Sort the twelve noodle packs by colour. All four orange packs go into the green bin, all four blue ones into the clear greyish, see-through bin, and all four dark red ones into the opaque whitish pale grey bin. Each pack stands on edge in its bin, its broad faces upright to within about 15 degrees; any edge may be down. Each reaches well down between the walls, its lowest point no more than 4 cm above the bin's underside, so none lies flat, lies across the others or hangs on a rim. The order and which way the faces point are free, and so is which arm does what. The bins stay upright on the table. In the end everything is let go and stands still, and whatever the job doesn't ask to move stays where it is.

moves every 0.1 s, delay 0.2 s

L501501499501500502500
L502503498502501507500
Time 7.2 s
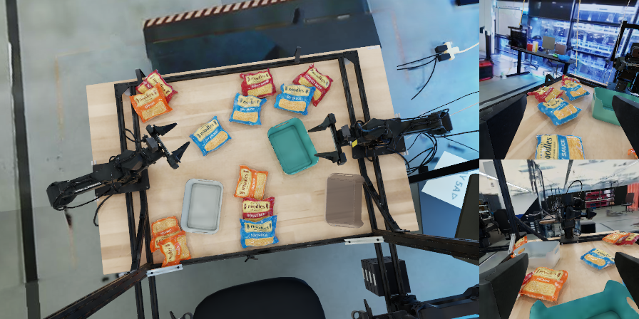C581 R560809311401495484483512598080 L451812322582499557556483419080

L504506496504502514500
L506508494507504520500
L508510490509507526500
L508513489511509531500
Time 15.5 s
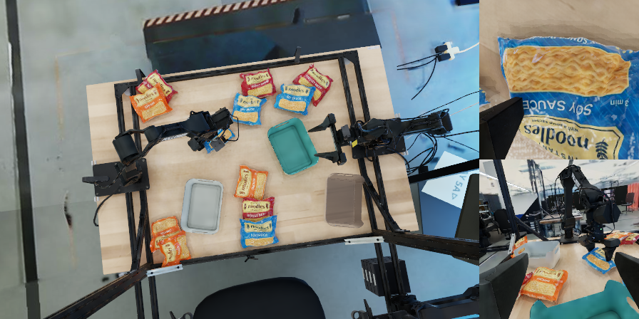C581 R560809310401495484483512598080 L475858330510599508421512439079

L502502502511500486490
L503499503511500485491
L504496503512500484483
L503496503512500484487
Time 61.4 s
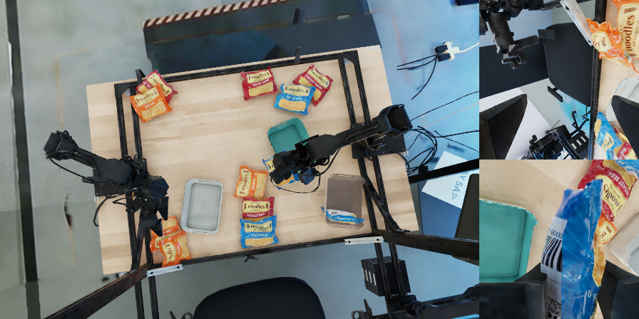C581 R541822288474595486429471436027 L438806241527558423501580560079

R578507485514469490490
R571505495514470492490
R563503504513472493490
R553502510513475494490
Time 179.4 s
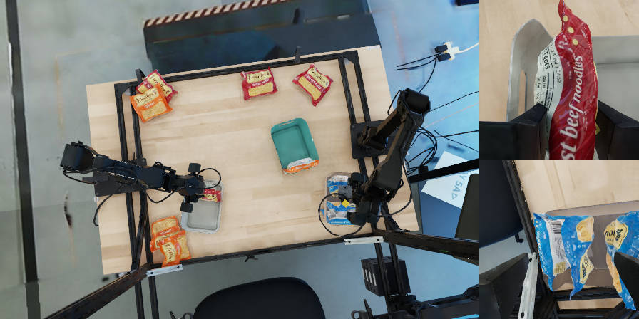C581 R592825258479594474514529595079 L468849274556582486483496402027

L495507501500500503519
L494507501501499503516
L495504500
L492499500
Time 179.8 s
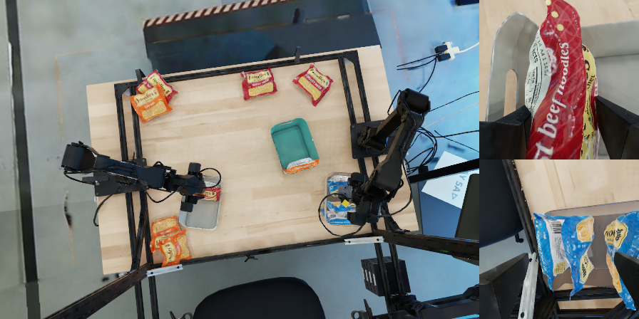C581 R592825258479594474514529595079 L467851274555583488483497402043

L490494501
L493495501
L495493501500500501505
L493490502500500501505
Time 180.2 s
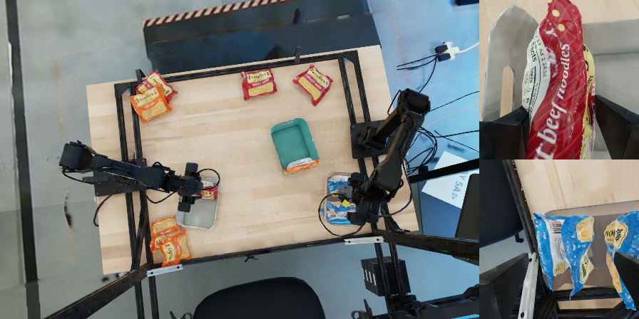C581 R592825258479594474514529595079 L464850275552585489484497401044

L496492501
L498491500
L497488500
L496486501
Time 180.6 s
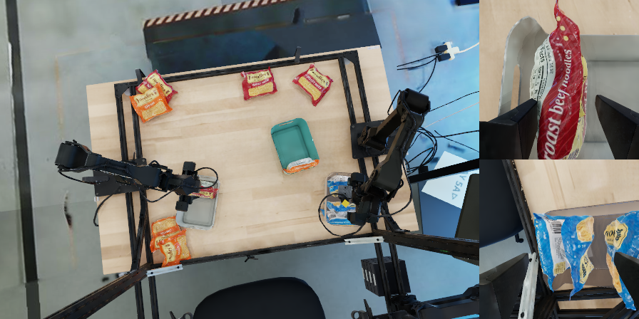C581 R592825258479594474514529595079 L462847275551585489484497401048

L497486501499500500505
L499486500500500500505
L500485499
L500485499
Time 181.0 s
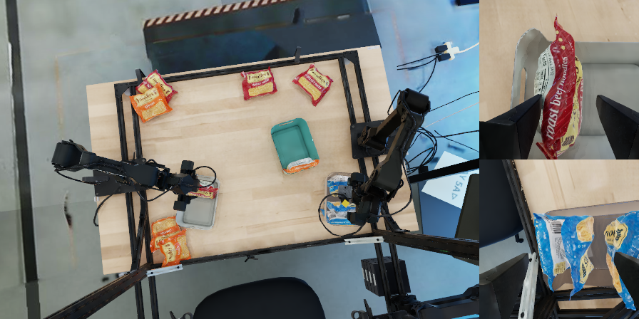C581 R592825258479594474514529595079 L462842275552585488484496401051

L500485500
L500487501
L500486500499500500527
L499486500499500500527
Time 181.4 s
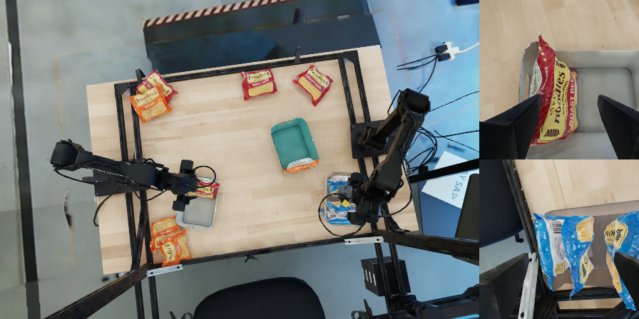C581 R592825258479594474514529595079 L462836275552585488483497401053

L500485499500500500517
L500485499
L500485500
L500487501
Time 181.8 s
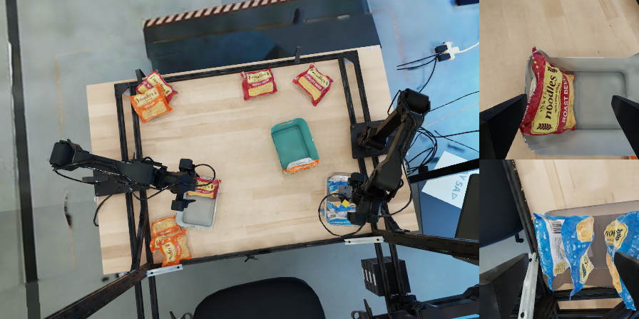C581 R592825258479594474514529595079 L462830275552585488483496401079

L500493501
L500498500
hold
hold
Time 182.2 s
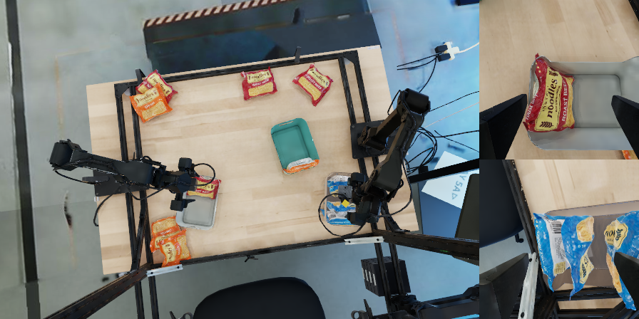C581 R592825258479594474514529595079 L462826275552585488484496401079

hold
L501504502499501507500
L502507504499501512500
L503507504499501513500
L502507503499501512500
L502506503499501511500
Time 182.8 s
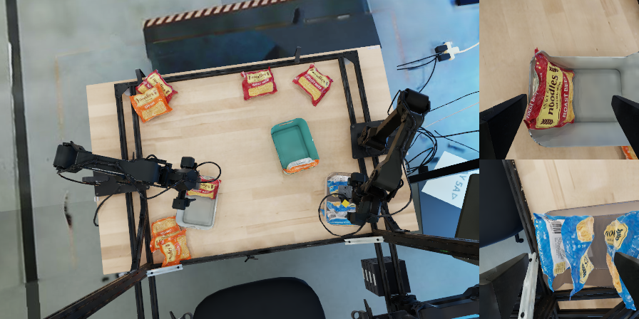C581 R592825258479594474514529595079 L462827276542590487483494402079

L502506503499501511500
L502505503499500509500
L501504502500500508500
L501504502500501508500
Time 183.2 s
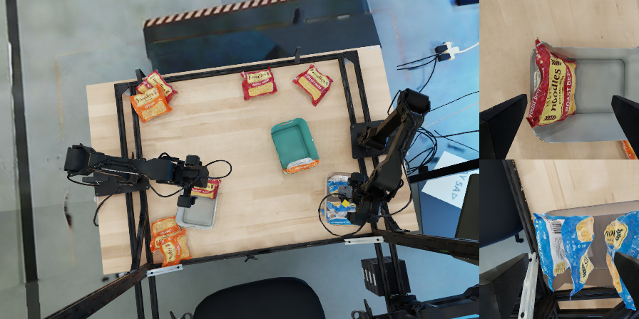C581 R592825258479594474514529595079 L463830277528595486484490402079

L502504502499501508500
L502504502499501507500
L501504502500501507500
L501503502500500506500
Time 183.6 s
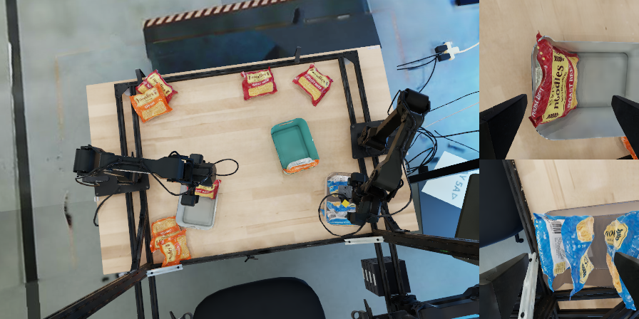C581 R592825258479594474514529595079 L464831278518597485485487402079

L501503502500500506500
L501503502499500507500
L502503502499501507500
L502504502499501507500
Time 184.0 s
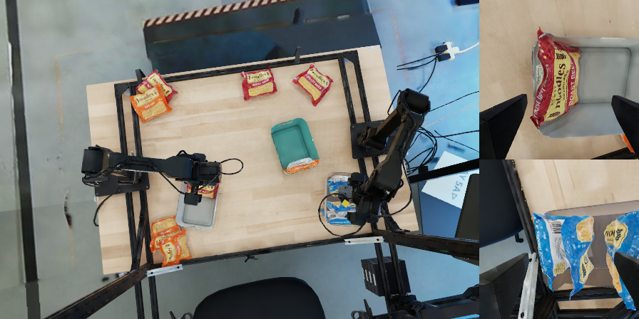C581 R592825258479594474514529595079 L465832279509598484486486402079

L501504502500500507500
L500503502500500507500
L500502501500500504500
hold
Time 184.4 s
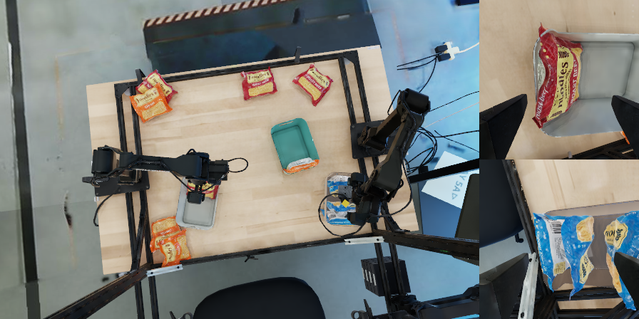C581 R592825258479594474514529595079 L465834280499599483487483402079

hold
hold
L500506499
L500512498
L500515498
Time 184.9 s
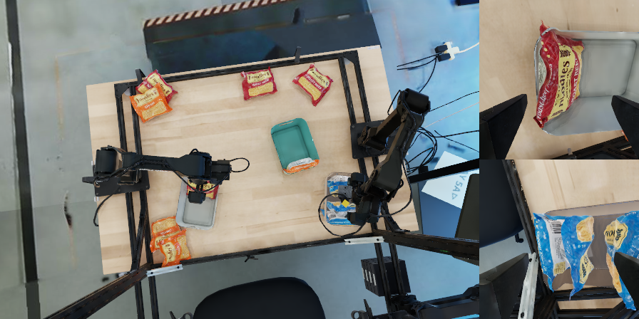C581 R592825258479594474514529595079 L465834280497599483487483402079

L500510499
L499510498500500501500
L499512498
L500514498500500501500
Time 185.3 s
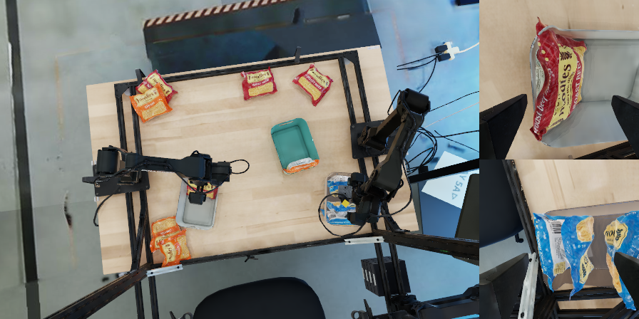C581 R592825258479594474514529595079 L465839279497599483487483402079

L500509498
L500510498500500501500
L500513498
L499516498500501502500
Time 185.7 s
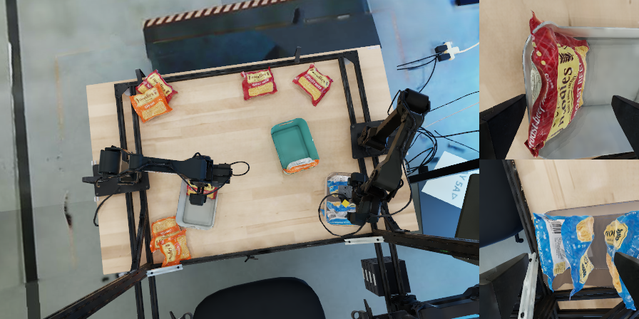C581 R592825258479594474514529595079 L465844279495599483487483402079

L500510498
L499509498
L500512498
L499509499
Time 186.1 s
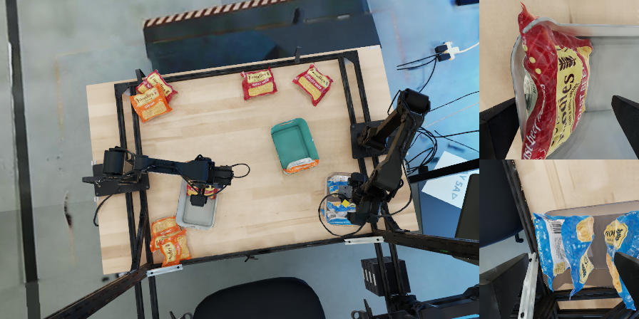C581 R592825258479594474514529595079 L465848278494598484486483402079

L500509499
L499512498
L499513498
L500512498
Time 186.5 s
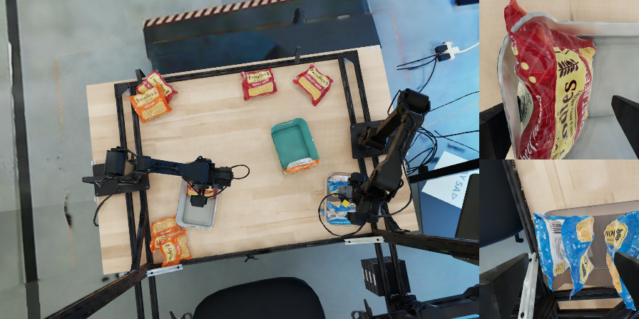C581 R592825258479594474514529595079 L464852277494598484486483402079

L500508499
L501503501500500500491
L501500502500500500491
L500499503500499500487
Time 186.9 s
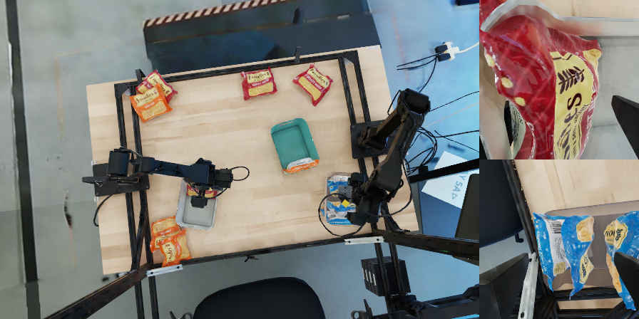C581 R592825258479594474514529595079 L464856277494598484486483402078

L500499502500500500491
L500499502500500500489
L500498502500500500493
L501497502500500499491
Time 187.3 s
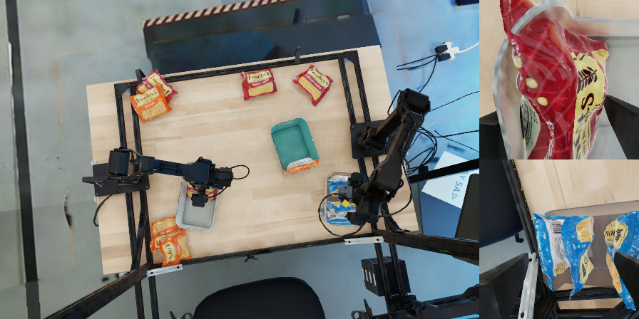C581 R592825258479594474514529595079 L464856278494598484487483402063

L501496502500500497494
L500496502500500497492
L500496502500499498495
L500495502500499499493
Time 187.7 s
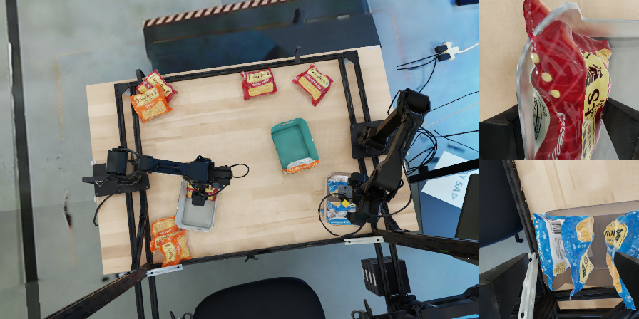C581 R592825258479594474514529595079 L465855279495599483487483402053

L501494502500500499495
L500495502500501499491
L500495501500500500493
L501496500500500500488
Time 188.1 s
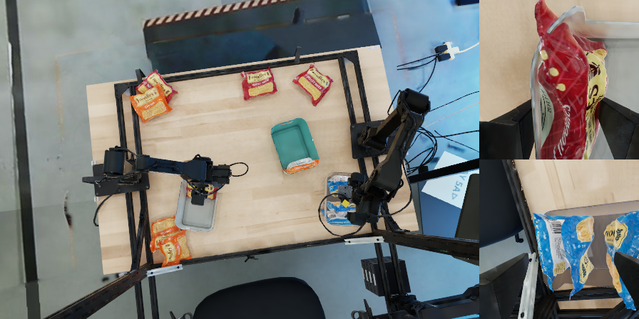C581 R592825258479594474514529595079 L465853279497599483487483402046

L501497500500500500489
L503498499500500499489
L504499498500500500491
L504499498500500500492
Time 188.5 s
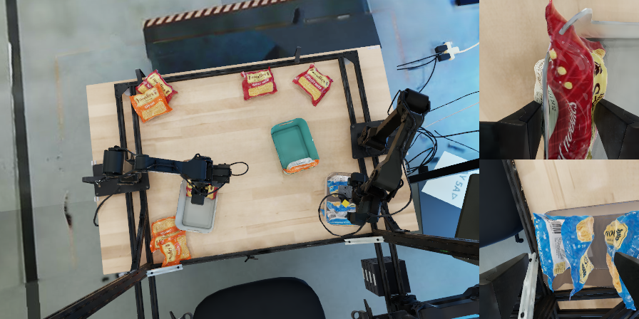C581 R592825258479594474514529595079 L465852280497599483486483402039

L505499498500500500492
L505500499
L505499499
L505499499
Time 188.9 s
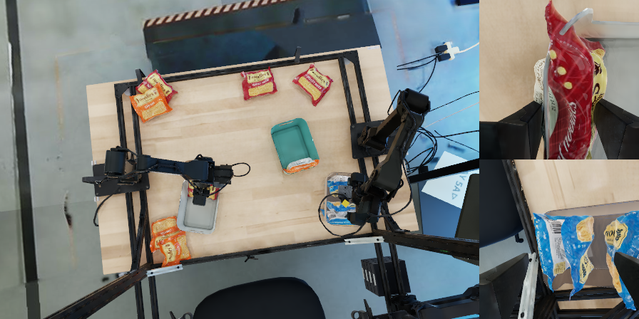C581 R592825258479594474514529595079 L466852279497599483486483402039

L505499498
L505499498
L505499498
L505499498
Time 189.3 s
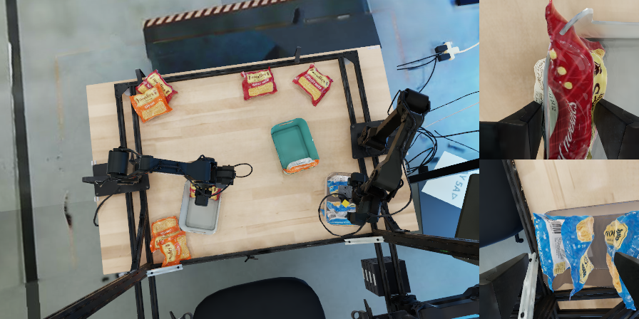C581 R592825258479594474514529595079 L468852278497599483486483402039

L503500499
hold
hold
hold
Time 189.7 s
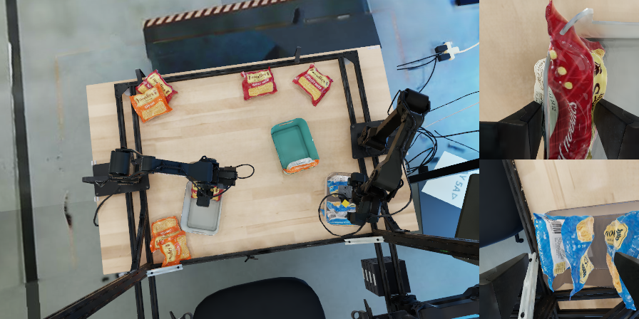C581 R592825258479594474514529595079 L470852278497599483486483402039

L500499499500500499514
L500499497500500499508
L499499495500500500518
L499499494500500500512
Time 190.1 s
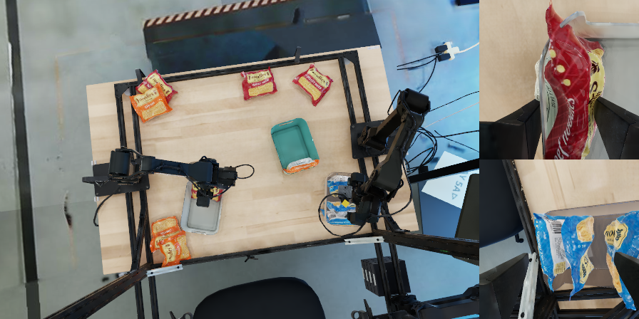C581 R592825258479594474514529595079 L470852277497599483486483402045

L499499495500500500508
L499499496500500500515
L499499495500500500514
L500499495500500500509
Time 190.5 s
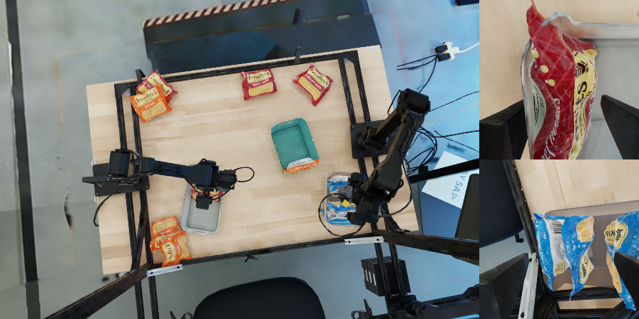C581 R592825258479594474514529595079 L469852275497599483486483402061

L500499496
L500501498500500500508
L499503498501500501508
L499504497502500501505
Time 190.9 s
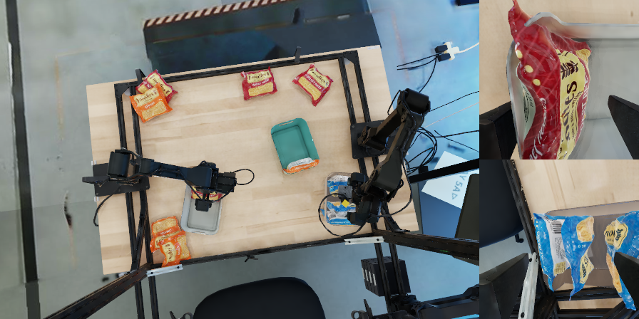C581 R592825258479594474514529595079 L469851274497599484486483402074

L499504498
L499505499502500501500
L500506500
L500505499502500501500
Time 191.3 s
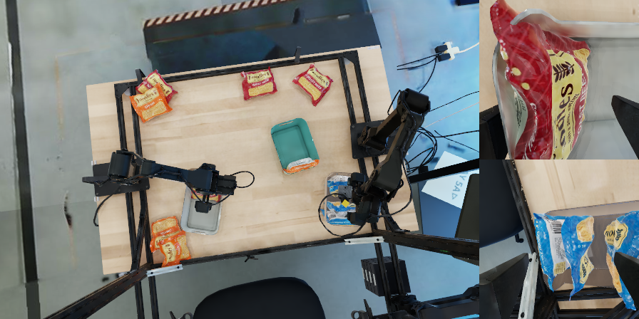C581 R592825258479594474514529595079 L469853273496599485486485402079

L499504500
L499503500
hold
hold
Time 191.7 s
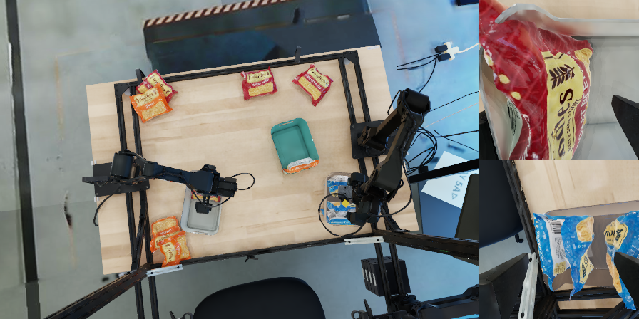C581 R592825258479594474514529595079 L469855273495599487486487402079

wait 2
L500503501502500500500
L500506502504501500500
L500507502504500500500
L500506501503500500500
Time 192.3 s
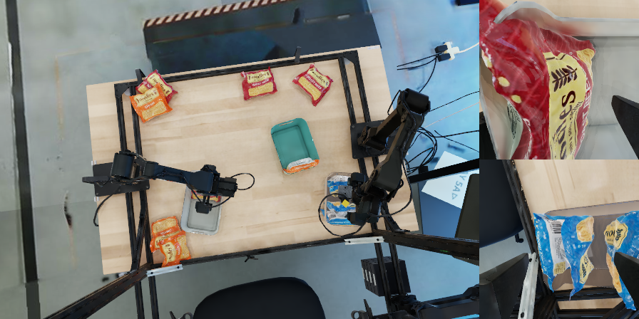C581 R592825258479594474514529595079 L469855273495599489486488402079

L501504501503500499500
L501503503505500499500
L500503504507500499500
L500502504507500499500
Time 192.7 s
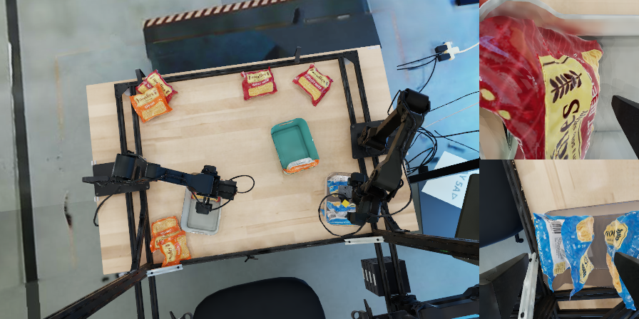C581 R592825258479594474514529595079 L469858274495600494485493401079

L501501504507500499500
L501499505508500499500
L501499504507500499500
L501498505508500499500
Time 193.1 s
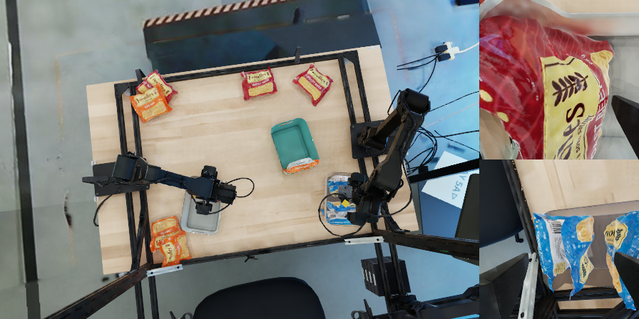C581 R592825258479594474514529595079 L469858275497600504485503401079

L501497505510500498500
L501496506511500498500
L501497506510499498500
L501498504506499499500
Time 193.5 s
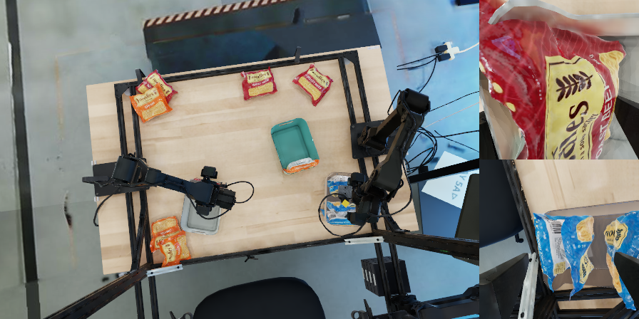C581 R592825258479594474514529595079 L469857277499599516484516403079

hold
hold
hold
hold
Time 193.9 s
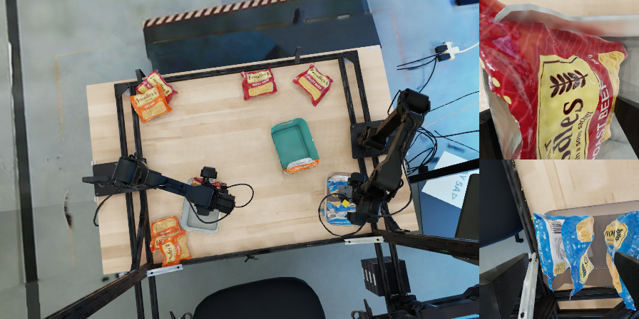C581 R592825258479594474514529595079 L470856278500597524485523404079

L500499502503500500500
L500498504507500499500
L501497505508500499494
L501497505507500499494
L501498503504500499495
L501499503504500499495
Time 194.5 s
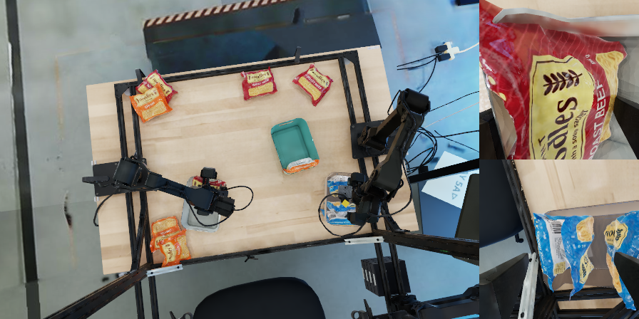C581 R592825258479594474514529595079 L470856280501595531485531406077

L501498504506500499495
L500498503504500499500
hold
hold
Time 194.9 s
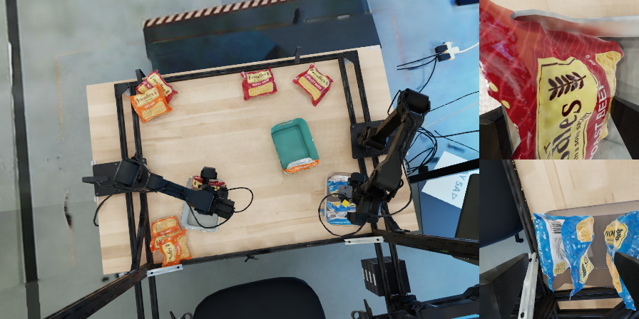C581 R592825258479594474514529595079 L470855281502593538485538409071

hold
hold
L501500501501500500495
L501500502502500500495
L501500503503500500493
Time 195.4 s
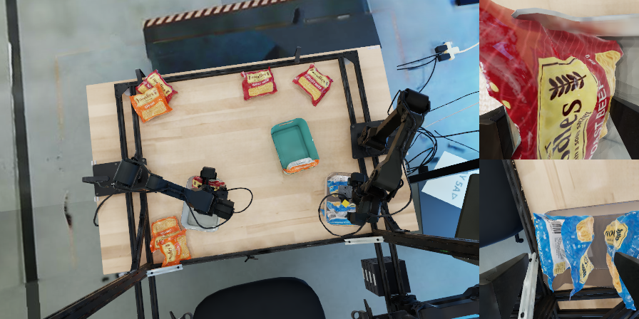C581 R592825258479594474514529595079 L470855281502592538485538409070

L500500503503500500495
L500500502
hold
hold
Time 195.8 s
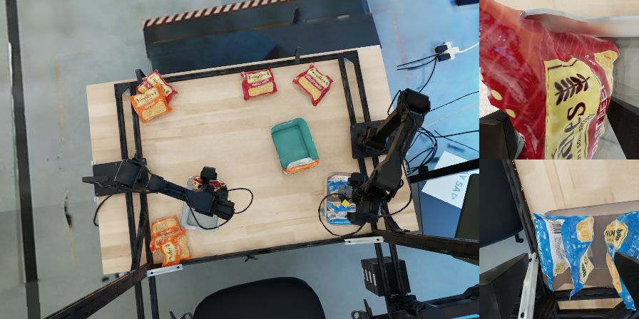C581 R592825258479594474514529595079 L470855282503591541485541410064

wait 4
L500500501500500499495
L500500502500500500495
L500500502500500500495
L500500502
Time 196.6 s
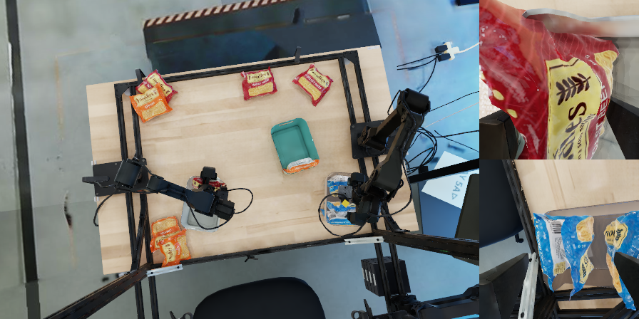C581 R592825258479594474514529595079 L470855283503591542486542410062

L499499497495501501506
L498499493491500501506
L498496491487500502514
L499494490484500503510
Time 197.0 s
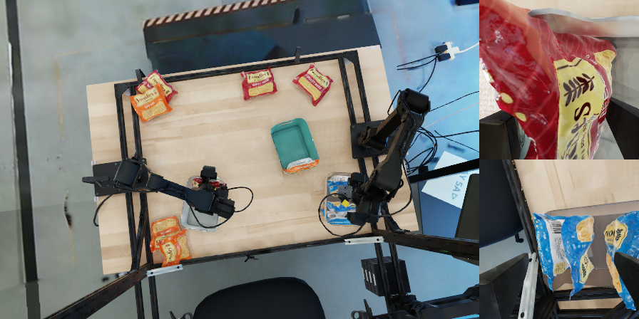C581 R592825258479594474514529595079 L470855282502592538485538409063

L500490491484500502511
L500487493486500501506
L499487495489500501500
L499487497493500501500
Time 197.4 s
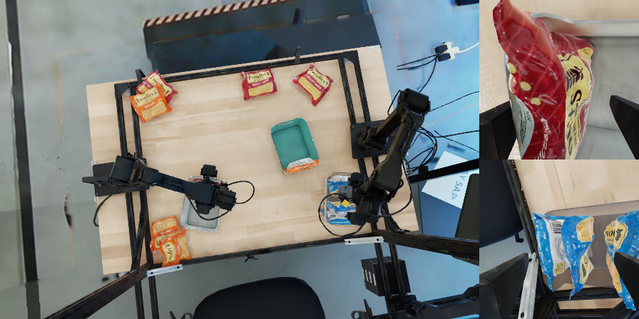C581 R592825258479594474514529595079 L470852279499598518485518403077

L500485498495501501500
L501484499496501500500
L501484499496500500500
L500490499497500500500
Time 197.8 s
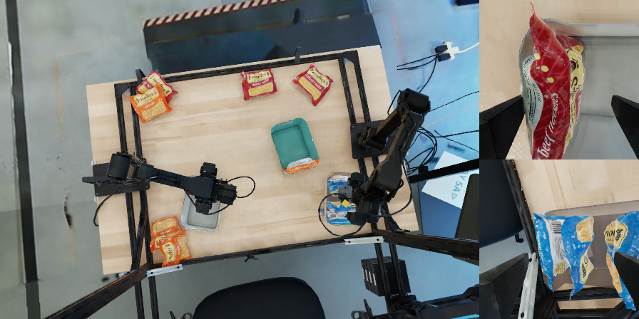C581 R592825258479594474514529595079 L470846278497600509485508401079

L500489500497500500500
L500487501
L500485500498500500500
L500485500498500500500
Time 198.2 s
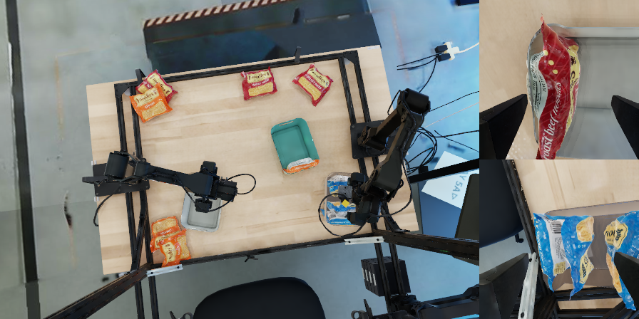C581 R592825258479594474514529595079 L470842278497600505485504401079

L500489500
L500489499498500500500
L500488497
L500485496
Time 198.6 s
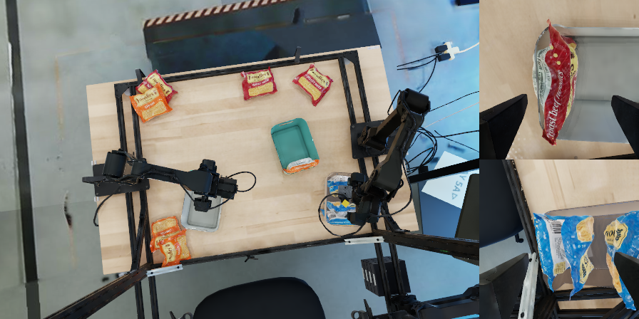C581 R592825258479594474514529595079 L470837277496600502485502401079

L499486496499500500500
L500488497
L500489494
L499489492
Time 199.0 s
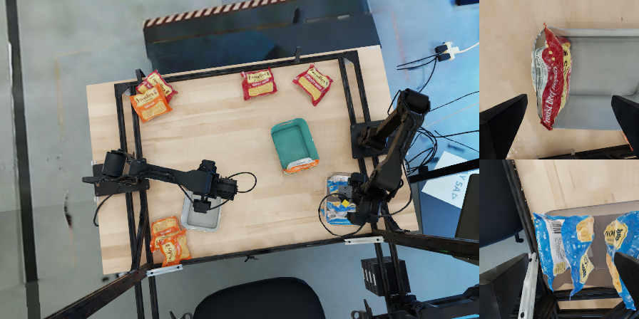C581 R592825258479594474514529595079 L470831276496600501485500401079

L498489491
L498488491
L499488491
L499489491
